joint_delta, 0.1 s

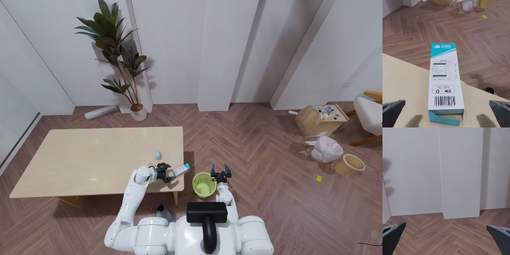R joints -109 -91 87 -101 2 -1 -2, 481 -174 77, 99 2 -12, 1 -100 -6, 85. L joints 90 -46 -83 -99 -11 24 -59, 419 181 81, 37 -69 -63, -88 -47 0, 85. Camera -62 64 1214, 62 -1 -78, 0 -100 2

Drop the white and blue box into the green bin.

L481470529519519505526500
